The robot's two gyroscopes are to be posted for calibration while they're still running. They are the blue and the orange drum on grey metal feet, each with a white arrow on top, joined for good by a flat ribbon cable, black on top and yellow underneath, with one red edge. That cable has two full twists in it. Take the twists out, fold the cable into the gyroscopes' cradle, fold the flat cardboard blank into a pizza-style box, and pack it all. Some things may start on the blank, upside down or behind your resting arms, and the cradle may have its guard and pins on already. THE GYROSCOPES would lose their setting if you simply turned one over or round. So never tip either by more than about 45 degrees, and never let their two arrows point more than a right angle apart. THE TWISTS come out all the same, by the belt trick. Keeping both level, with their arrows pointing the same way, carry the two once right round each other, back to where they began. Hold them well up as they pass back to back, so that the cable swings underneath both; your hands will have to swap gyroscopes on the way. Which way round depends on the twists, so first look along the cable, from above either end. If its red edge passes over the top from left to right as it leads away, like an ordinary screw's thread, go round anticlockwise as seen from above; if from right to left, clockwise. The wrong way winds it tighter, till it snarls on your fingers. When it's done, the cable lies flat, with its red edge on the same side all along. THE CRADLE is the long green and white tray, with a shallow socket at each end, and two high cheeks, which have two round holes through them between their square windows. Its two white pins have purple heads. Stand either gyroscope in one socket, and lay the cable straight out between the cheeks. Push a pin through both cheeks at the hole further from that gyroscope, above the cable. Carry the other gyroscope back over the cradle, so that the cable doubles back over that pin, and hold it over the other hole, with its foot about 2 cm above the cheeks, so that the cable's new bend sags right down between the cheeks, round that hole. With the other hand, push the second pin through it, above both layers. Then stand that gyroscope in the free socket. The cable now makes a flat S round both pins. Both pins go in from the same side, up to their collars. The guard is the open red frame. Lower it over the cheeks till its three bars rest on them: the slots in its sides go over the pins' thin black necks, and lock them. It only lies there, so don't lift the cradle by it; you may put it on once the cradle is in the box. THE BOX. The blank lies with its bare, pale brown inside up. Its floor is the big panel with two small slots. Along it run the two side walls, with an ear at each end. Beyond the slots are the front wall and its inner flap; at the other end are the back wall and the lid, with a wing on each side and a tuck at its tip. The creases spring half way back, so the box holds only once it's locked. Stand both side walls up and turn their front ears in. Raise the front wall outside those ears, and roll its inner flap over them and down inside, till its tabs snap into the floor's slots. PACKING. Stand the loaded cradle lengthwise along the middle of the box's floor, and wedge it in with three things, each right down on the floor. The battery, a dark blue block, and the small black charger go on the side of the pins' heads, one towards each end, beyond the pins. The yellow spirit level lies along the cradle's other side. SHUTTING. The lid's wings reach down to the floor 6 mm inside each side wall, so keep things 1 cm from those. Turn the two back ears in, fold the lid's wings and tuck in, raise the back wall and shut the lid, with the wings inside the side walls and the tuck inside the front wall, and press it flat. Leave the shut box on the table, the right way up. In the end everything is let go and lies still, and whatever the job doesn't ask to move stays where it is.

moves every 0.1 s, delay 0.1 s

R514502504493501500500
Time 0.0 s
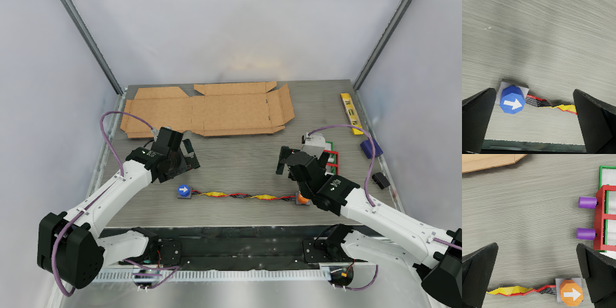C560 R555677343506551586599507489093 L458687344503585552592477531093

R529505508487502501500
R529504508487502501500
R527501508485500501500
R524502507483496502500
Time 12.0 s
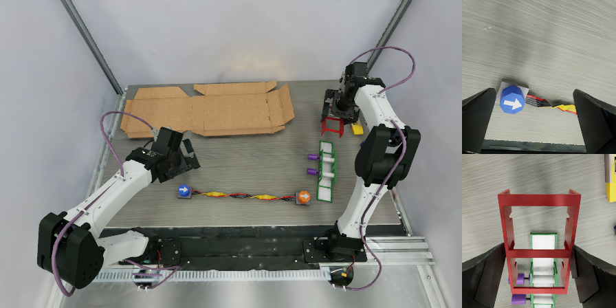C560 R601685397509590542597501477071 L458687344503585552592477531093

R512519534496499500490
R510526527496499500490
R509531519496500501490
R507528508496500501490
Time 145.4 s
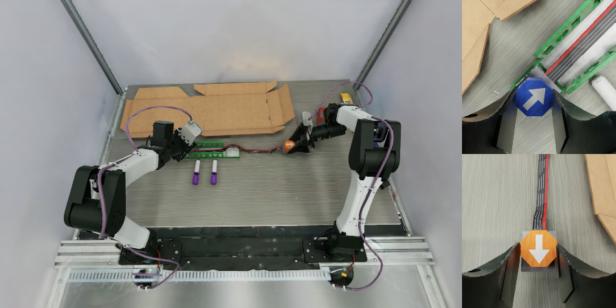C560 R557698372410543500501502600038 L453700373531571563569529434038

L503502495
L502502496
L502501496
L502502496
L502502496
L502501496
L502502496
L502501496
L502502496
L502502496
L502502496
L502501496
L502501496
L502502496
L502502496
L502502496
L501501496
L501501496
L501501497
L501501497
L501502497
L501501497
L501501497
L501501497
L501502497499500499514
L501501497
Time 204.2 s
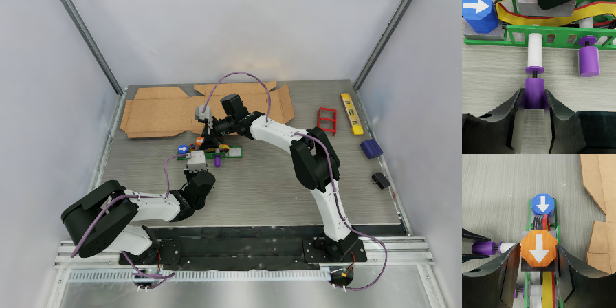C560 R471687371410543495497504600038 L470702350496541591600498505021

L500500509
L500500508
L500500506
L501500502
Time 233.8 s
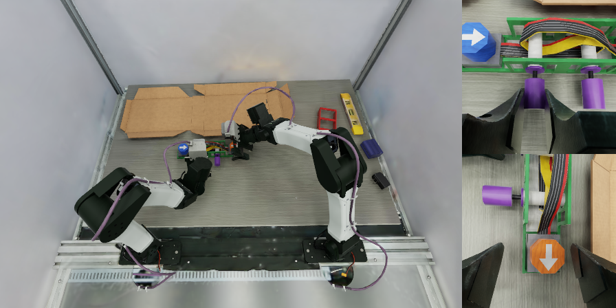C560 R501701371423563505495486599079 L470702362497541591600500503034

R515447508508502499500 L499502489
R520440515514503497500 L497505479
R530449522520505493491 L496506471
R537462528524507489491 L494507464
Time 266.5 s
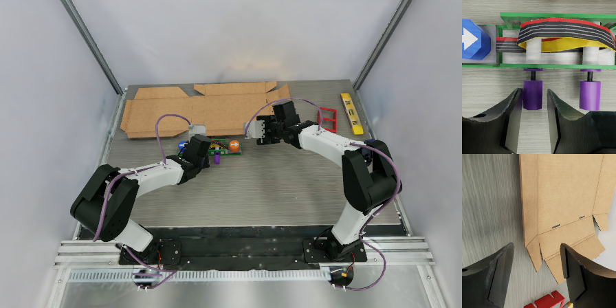C560 R535689388456571555497437578054 L470701364500567575600499501047

L496504496
L496504495498499502500
L496505495497499502500
L495505494497499503500
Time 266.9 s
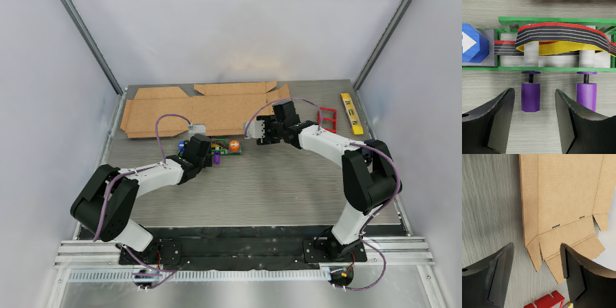C560 R535689388456571555497437578054 L470701365501566575600498501048

L495505495497499503500
L495505495497499503500
L495496495497499502500
L495486496497499502500
L496478497497500503500
L498469499498502502500
L500468502499507502500
L500474502497512503500
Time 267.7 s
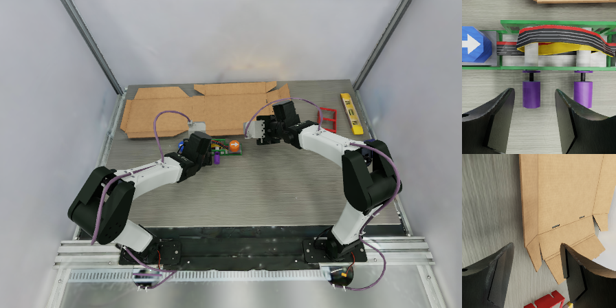C560 R535689388456571555497437578054 L471696365502566575600498499048

L500482501495518505505
L500487502495521506505
L503488502495525506506
L505488502496527506500
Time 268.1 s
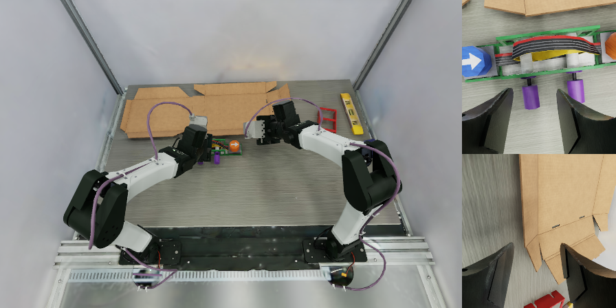C560 R535689388456571555497437578054 L472693367513569572598500482053

L507487504496529506500
L507488504496529506500
L508491503495530506505
L508496501494530506505
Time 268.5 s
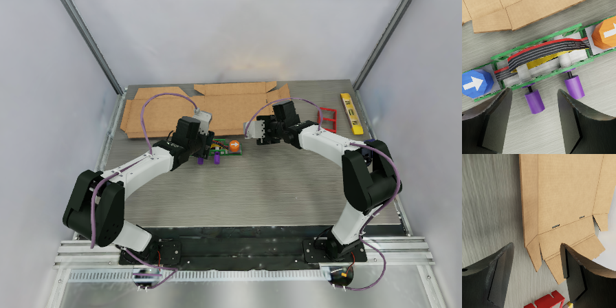C560 R535689388456571555497437578054 L474688370528569567591503459055

L507499499493531506506
L507500498492531506500
L507498498493531506505
L508497498493531505500
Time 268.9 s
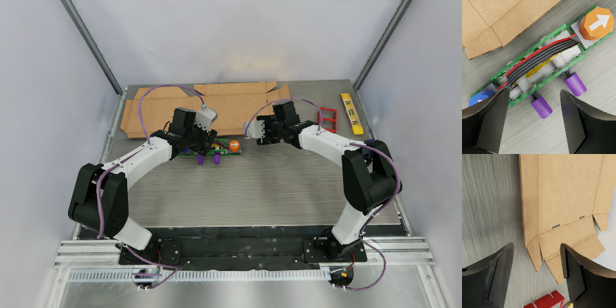C560 R535689388456571555497437578054 L476688373541572556577505437062

L507498496493532505505
L507498495492532505500
L506499493492531505505
L507499491491531505500
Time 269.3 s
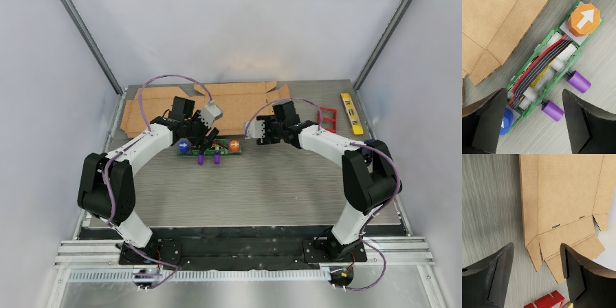C560 R535689388456571555497437578054 L478686376550575542557507418067

L506499490491531504500
L505498489490531504500
L504499488490530504505
L503499486490530504505
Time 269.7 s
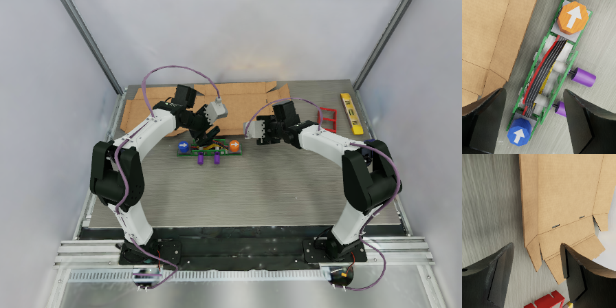C560 R535689388456571555497437578054 L480685379556579526533508406070

L502500482490524503500
L501500481489523503500
L501498481489523503500
L501497484490520502500
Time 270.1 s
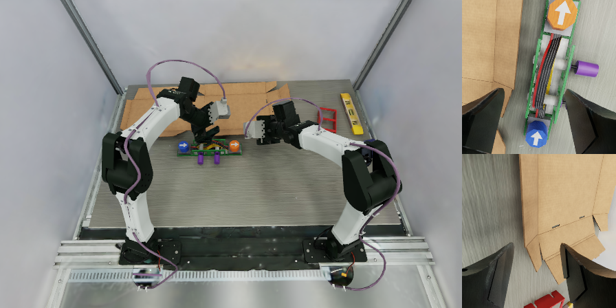C560 R535689388456571555497437578054 L482684381556582512512507401073

L499499481490514501500
L497501476489508500500
L497499478490505499500
L498498482491503499500
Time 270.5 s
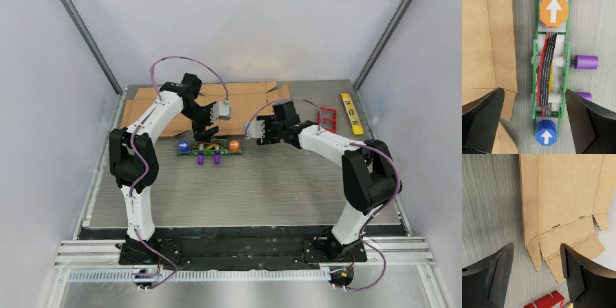C560 R535689388456571555497437578054 L482685380556583505501505400073

L499497484492502499500
L499497485492502498500
L499498486492502498500
L499498486492502498500
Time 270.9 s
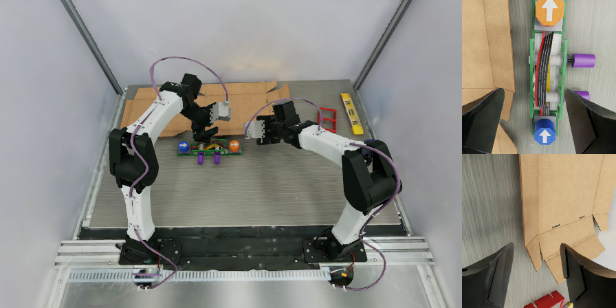C560 R535689388456571555497437578054 L482685379556583504501505400073

L499498486493501499500
L500498486493501499500
L500498486492501499500
L500498486492501499500
L500498486492501499500
L500498486492501499500
L500498486492501499500
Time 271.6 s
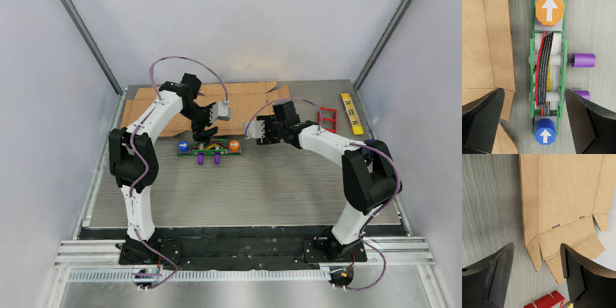C560 R535689388456571555497437578054 L482684379556583504500504400073

L499499486493501499500
L499499486493501499500
L499499486493501499500
L499499486493501499500
L499499487494501499500
L499499487494501499500
L498500487494501499500
L498499487494501499500
L499500487494501499500
L498500487494501500500
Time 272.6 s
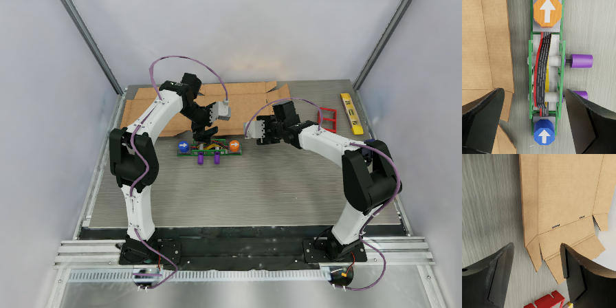C560 R535689388456571555497437578054 L482684379557582503500504400073

L498505487494501500500
L498509487494501500500
L498512487494501500500
L498512487494501500500
L498512487494501500500
L498512488494501499500
L498514487494500500500
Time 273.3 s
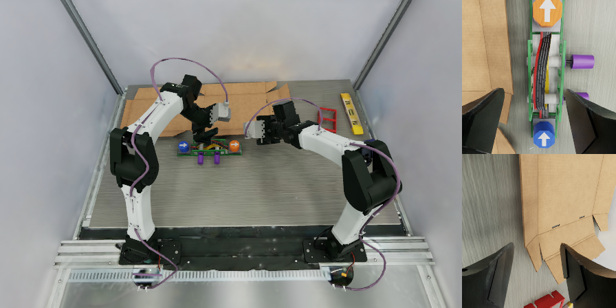C560 R535689388456571555497437578054 L482686379556582503500504400073

L497515486494500500500
L497512487494500500500
L498508488494500499500
L498504489495500499500
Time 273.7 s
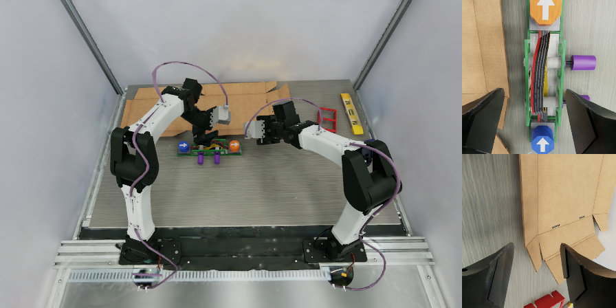C560 R535689388456571555497437578054 L482689378556583502500503400073

L498504488494500499500
L497504487494500500500
L497504486494500500500
L497504486493500500500
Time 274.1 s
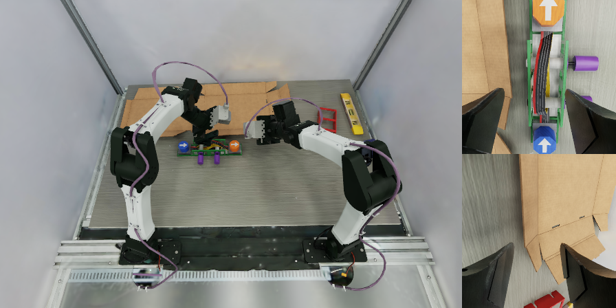C560 R535689388456571555497437578054 L482689379557582503500503400073

L497504486493500500500
L497504486493501500500
L497504486493500500500
L497504486493500500500
L497504486493500500500
L497504486493500500500
L497504486493500500500
L497504486494500500500
L498504488494501500500
L499503491496501500500
L500500494
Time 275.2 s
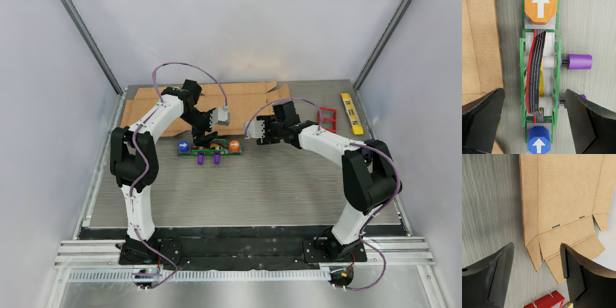C560 R535689388456571555497437578054 L481690376556583500500499400073

L500500496
L500500497
L500500497
L500500497
L500500497
L500500497
L500500497
L500500498
hold
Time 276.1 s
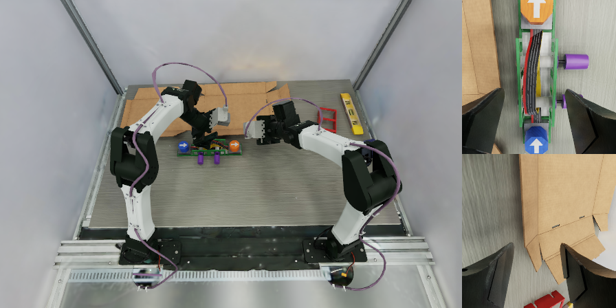C560 R535689388456571555497437578054 L481690376557582499500499400073

L500509499
L500517499
L500524499
L500524502
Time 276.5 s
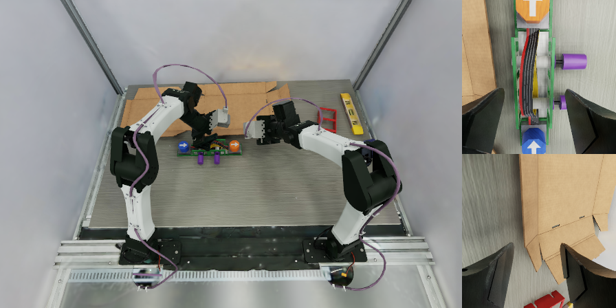C560 R535689388456571555497437578054 L481694374556583496500496400073

L501520506
L502513508503500499500
L502511507503500499500
L502511506
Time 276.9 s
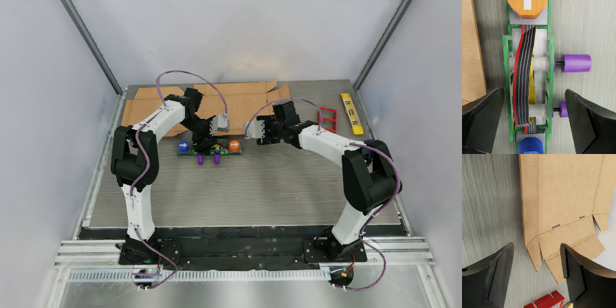C560 R535689388456571555497437578054 L481698374556583497500496400073

L502512505
L501513504
L501513504
L501512504
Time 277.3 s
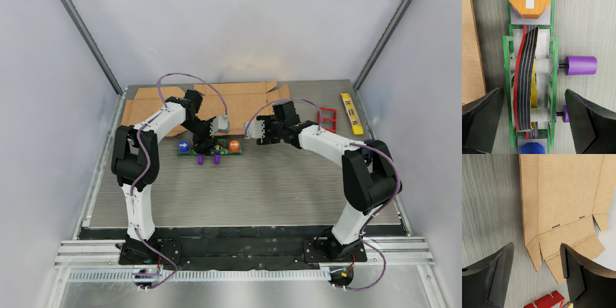C560 R535689388456571555497437578054 L481701374556583497500497400073

L501509504
L502506505
L501504504
L501504503
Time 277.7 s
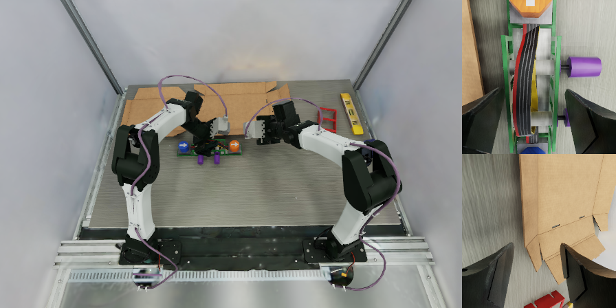C560 R535689388456571555497437578054 L481702375556582498500497400073

L501504502
L501504503
L501504502
L501504502
L501504502
L501504502
L501504502
L501503502
L501502502
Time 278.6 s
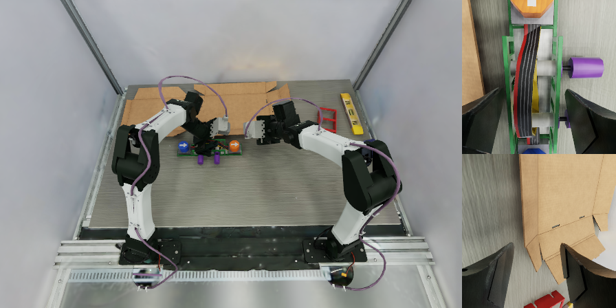C560 R535689388456571555497437578054 L481703375557582498500498400073

hold
hold
hold
hold
L500500500500500500460
